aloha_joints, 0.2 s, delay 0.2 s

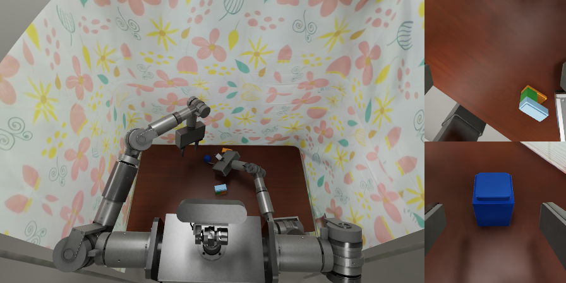R joints 123 -102 -92 -51 41 52 -67, 586 20 55, 47 68 -56, 83 -56 1, 57. L joints -20 107 -148 40 41 99 -90, 532 140 243, -28 12 -95, 62 -74 -27, 80. Camera -129 -15 1358, 54 3 -84, 2 -100 -2
[-0.351, 1.863, -2.583, 0.697, 0.718, 1.726, -1.570, 1.00, 2.148, -1.779, -1.601, -0.894, 0.709, 0.910, -1.174, 0.71]

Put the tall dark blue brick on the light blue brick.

[-0.351, 1.863, -2.583, 0.697, 0.718, 1.726, -1.570, 1.00, 2.231, -1.809, -1.597, -0.675, 0.770, 0.796, -1.277, 0.67]
